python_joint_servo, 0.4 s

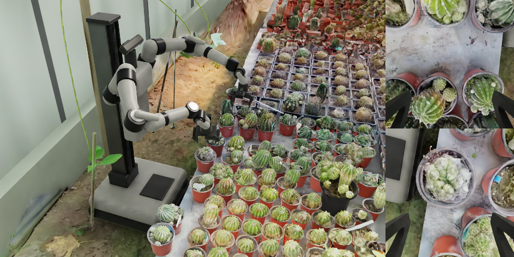R joints -54 46 -63 -118 -1 41 -65, 401 -35 207, -5 28 -96, 97 25 2, 87. L joints -64 57 -59 -84 9 14 -73, 499 280 260, 2 -25 -97, -100 -5 0, 89. Camera 846 -1447 1299, -29 77 -56, 94 35 0
right.servo_j([-0.947, 0.795, -1.104, -2.061, -0.019, 0.717, -1.141])
right.gripper.move(0.087)
left.servo_j([-1.123, 1.002, -1.029, -1.460, 0.163, 0.237, -1.281])
left.gripper.move(0.089)

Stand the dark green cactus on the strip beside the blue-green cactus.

right.servo_j([-0.987, 0.354, -1.153, -1.739, -0.181, 0.559, -1.311])
left.servo_j([-1.121, 1.001, -1.027, -1.460, 0.163, 0.237, -1.284])
left.gripper.move(0.090)
